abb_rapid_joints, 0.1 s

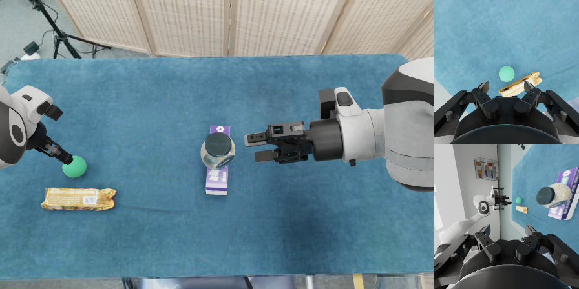R joints 4 -5 -9 -140 71 97 -90, 431 -51 319, -7 95 -30, 2 -30 -95, 85. L joints 6 7 17 -136 -4 143 6, 468 441 140, 0 0 -100, -44 -90 0, 85. Camera 220 5 843, 38 3 -92, 5 -100 -1
T_ROB_R: MoveAbsJ [4.5,-5.1,-8.7,-139.7,71.3,97.2,-89.7], vmax, fine, tool0;
T_ROB_R: g_MoveTo 84.9;
T_ROB_L: MoveAbsJ [5.6,6.7,16.6,-136.1,-3.5,142.7,6.2], vmax, fine, tool0;
T_ROB_L: g_MoveTo 84.8;

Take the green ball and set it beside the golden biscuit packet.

T_ROB_L: MoveAbsJ [5.4,6.4,16.7,-136.1,-2.9,142.2,5.5], vmax, fine, tool0;
T_ROB_L: g_MoveTo 84.9;
